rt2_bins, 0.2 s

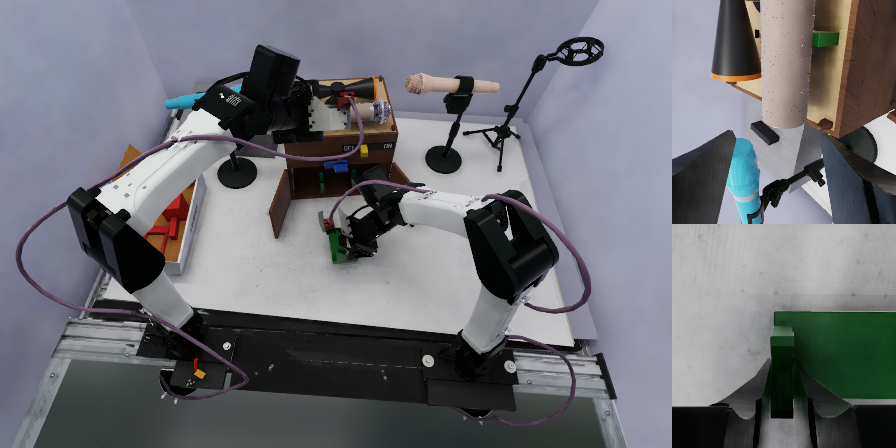R 232 -31 48, -16 63 -76, 98 20 -4, 12. L 412 101 320, 74 -34 -58, -65 -14 -75, 57. Camera -188 -13 849, 53 2 -85, 7 -100 2

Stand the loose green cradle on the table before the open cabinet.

0 128 128 124 128 128 128 254 128 128 128 128 128 128 84
